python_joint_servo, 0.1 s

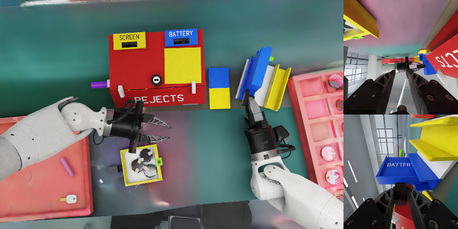R joints -71 -32 10 -100 162 -33 48, 418 -183 85, 97 21 -6, -7 3 -100, 22. L joints 5 -43 48 -85 114 39 41, 321 55 101, -12 -93 -35, 99 -13 1, 26. Camera 301 -1 868, 9 5 -99, 0 -100 -5
right.servo_j([-1.238, -0.554, 0.173, -1.748, 2.823, -0.575, 0.837])
right.gripper.move(0.022)
left.servo_j([0.092, -0.757, 0.837, -1.478, 1.982, 0.683, 0.711])
left.gripper.move(0.026)

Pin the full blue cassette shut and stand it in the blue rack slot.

right.servo_j([-1.276, -0.576, 0.209, -1.717, 2.794, -0.561, 0.830])
right.gripper.move(0.009)
left.gripper.move(0.027)
